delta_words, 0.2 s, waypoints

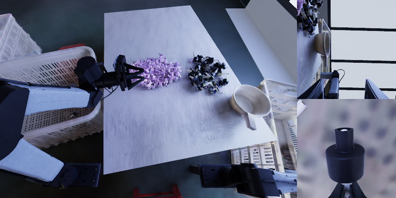R 682 940 -71, 5 100 0, 17 -1 -98, 7. L -31 375 305, 98 1 21, 1 -100 2, 45. Camera 572, 0 89 46, 100 0 0

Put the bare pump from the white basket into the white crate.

R left 2 near 1 tipnear 1 close 7 L open 1
